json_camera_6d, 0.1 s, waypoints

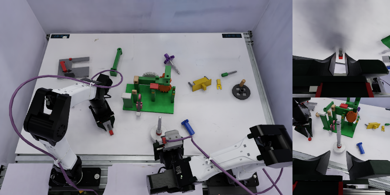R 66 160 842, -21 -69 69, 97 -21 8, 52. L -172 129 1008, 6 57 82, 90 -39 20, 28. Camera 955, -2 -48 -88
{"right": {"position": [0.066, 0.160, 0.842], "rotation": [-0.088, -0.688, -0.720, 0.974, -0.210, 0.081], "gripper": 0.052}, "left": {"position": [-0.172, 0.129, 1.008], "rotation": [-0.437, -0.722, 0.536, 0.897, -0.392, 0.204], "gripper": 0.028}}

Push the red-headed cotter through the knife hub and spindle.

{"right": {"position": [0.062, 0.155, 0.838], "rotation": [-0.088, -0.692, -0.717, 0.975, -0.207, 0.080], "gripper": 0.052}, "left": {"position": [-0.171, 0.128, 1.005], "rotation": [-0.433, -0.725, 0.536, 0.899, -0.389, 0.200], "gripper": 0.000}}
